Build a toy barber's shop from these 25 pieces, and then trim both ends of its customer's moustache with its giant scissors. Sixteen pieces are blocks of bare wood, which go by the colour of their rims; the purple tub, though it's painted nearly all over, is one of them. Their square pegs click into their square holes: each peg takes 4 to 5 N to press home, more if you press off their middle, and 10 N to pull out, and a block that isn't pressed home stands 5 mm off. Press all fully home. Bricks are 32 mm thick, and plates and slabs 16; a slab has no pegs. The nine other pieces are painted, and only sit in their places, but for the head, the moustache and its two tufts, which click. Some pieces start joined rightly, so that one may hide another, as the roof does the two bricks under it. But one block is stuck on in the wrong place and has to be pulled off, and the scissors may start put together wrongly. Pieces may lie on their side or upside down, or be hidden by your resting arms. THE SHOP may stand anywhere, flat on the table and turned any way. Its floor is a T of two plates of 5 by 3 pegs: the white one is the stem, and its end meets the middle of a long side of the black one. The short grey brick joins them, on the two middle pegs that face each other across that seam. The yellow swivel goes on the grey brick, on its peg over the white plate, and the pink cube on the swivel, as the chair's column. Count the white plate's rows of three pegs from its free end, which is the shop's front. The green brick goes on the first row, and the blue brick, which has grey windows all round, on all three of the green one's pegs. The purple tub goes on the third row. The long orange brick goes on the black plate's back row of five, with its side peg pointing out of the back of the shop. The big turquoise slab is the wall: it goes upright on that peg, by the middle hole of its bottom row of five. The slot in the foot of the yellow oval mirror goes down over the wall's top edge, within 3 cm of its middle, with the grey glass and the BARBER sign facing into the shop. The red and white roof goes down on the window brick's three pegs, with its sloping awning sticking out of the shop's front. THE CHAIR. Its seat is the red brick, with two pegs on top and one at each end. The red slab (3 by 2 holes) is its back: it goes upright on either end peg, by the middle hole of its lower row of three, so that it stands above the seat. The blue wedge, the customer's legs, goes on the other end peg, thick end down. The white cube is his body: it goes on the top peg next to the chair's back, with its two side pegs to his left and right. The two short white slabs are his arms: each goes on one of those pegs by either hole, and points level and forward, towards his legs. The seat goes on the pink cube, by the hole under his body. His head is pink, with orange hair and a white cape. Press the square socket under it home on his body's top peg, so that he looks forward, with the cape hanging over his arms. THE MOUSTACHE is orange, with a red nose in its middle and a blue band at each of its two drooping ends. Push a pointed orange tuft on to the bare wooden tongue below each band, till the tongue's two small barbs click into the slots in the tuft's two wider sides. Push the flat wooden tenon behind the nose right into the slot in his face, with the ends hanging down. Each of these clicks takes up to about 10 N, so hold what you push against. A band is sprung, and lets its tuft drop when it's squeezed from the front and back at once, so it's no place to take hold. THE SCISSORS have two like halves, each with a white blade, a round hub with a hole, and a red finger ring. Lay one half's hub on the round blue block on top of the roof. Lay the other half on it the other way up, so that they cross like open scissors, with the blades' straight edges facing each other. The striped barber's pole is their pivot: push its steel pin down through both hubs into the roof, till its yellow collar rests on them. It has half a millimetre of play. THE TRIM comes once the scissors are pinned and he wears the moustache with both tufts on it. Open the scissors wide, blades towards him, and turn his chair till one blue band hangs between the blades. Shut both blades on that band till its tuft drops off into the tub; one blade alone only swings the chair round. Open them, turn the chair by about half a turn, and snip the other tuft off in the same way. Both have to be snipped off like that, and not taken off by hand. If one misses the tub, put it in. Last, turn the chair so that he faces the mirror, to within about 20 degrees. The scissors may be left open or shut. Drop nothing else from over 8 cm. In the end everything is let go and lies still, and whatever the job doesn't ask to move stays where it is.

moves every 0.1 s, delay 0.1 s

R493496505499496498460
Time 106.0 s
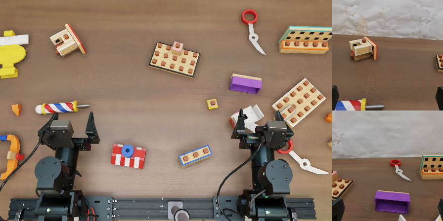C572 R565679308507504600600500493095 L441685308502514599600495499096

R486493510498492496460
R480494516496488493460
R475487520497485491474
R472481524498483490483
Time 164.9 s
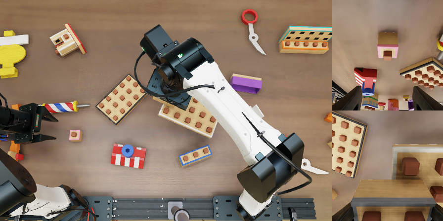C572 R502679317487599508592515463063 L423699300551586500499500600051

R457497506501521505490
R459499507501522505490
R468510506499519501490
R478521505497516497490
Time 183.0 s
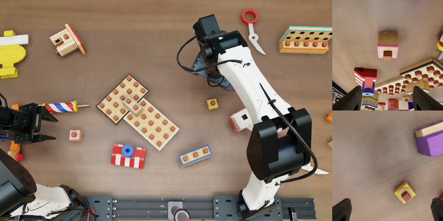C572 R540698340515597518587496451081 L423699300551586500499500600051

R530482524510489507500
R529482526511488506500
R529483526511487505500
R516483522510488505500
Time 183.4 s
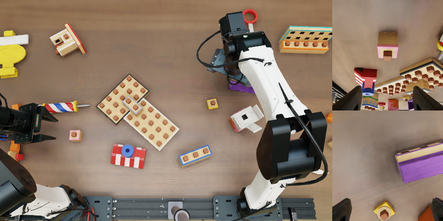C572 R554698344514597522590497457081 L423699300551586500499500600051

R517481525511488505500
R519481527512488505500
R526481531513488505500
R522482529512490505500
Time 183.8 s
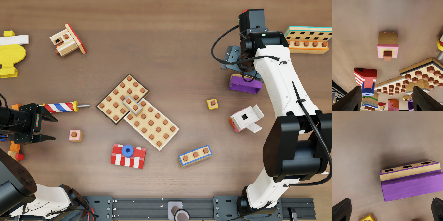C572 R563698347513596526593498463081 L423699300551586500499500600051

R522482529512489504500
R523483531512488503500
R529483534512487503500
R523484531512490503500
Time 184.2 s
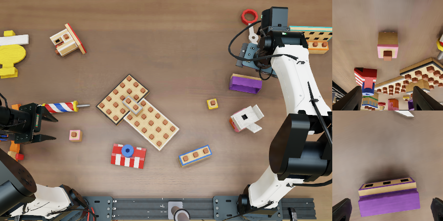C572 R572697350512595529594498467081 L423699300551586500499500600051

R524486530511489503500
R525486530511488503500
R531487533512487502500
R524486529512489502500
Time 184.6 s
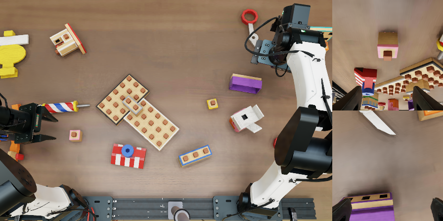C572 R585697354511594533596498472081 L423699300551586500499500600051

R524486528512489502500
R526486531512488502500
R532487535513487502500
R539490534513488502500
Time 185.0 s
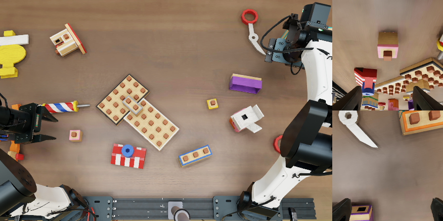C572 R595698357510593536597498477081 L423699300551586500499500600051

R540491532513487501500
R537491533513486501500
R536492533514486501500
R534493532514486501500
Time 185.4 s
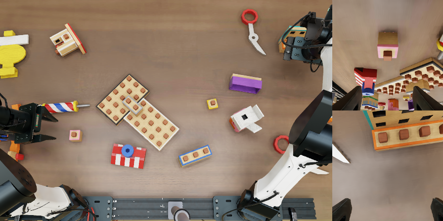C572 R610700361509592539598498482081 L423699300551586500499500600051

R529493529513487501500
R524492529513488501500
R518491528513489501500
R514490527512490501500
